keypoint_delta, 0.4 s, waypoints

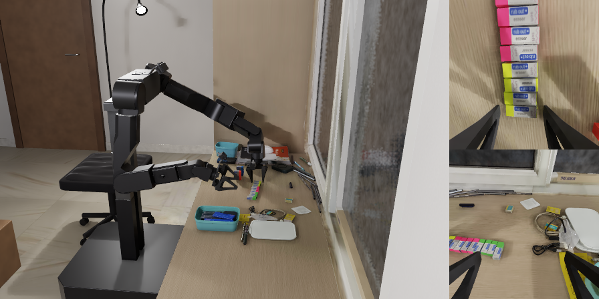R 45 708 1538, 94 34 -10, -9 -3 -100, 99. L 157 797 1754, 5 98 -20, -96 10 25, 50. Camera 813, 0 34 94, 100 0 0

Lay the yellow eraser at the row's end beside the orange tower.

R500501498 L500500500523498494477502506
